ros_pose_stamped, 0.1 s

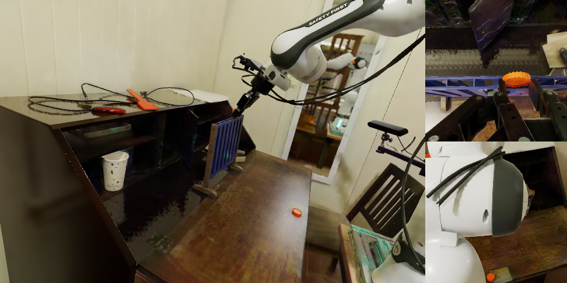R 567 -224 271, 49 -3 -87, -6 -100 0, 30. Camera 344 588 430, 33 -89 -33, -90 -39 16
pose: {position: {x: 0.5666, y: -0.2239, z: 0.2706}, orientation: {x: 0.966, y: -0.029, z: 0.255, w: 0.007}}
gripper: {position: 0.0299}

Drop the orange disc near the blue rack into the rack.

pose: {position: {x: 0.5689, y: -0.2239, z: 0.2648}, orientation: {x: 0.966, y: -0.029, z: 0.256, w: 0.009}}
gripper: {position: 0.0005}
